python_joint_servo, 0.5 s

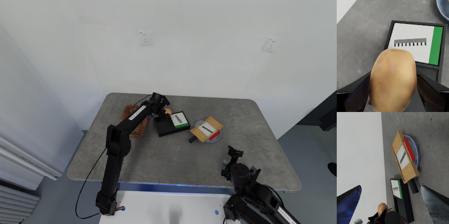R joints 40 21 31 -40 42 111, 213 -271 213, 92 -7 -40, -39 5 -92, 87. L joints -22 128 118 -40 10 33, 532 45 145, 49 -42 -77, -80 -56 -21, 60. Camera -97 34 851, 67 -1 -74, 2 -100 3
right.servo_j([0.702, 0.358, 0.549, -0.699, 0.730, 1.940])
right.gripper.move(0.087)
left.servo_j([-0.390, 2.236, 2.058, -0.691, 0.182, 0.584])
left.gripper.move(0.060)

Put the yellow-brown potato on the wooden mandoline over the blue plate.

right.gripper.move(0.088)
left.servo_j([-0.516, 2.245, 2.046, -0.632, 0.109, 0.487])
left.gripper.move(0.020)
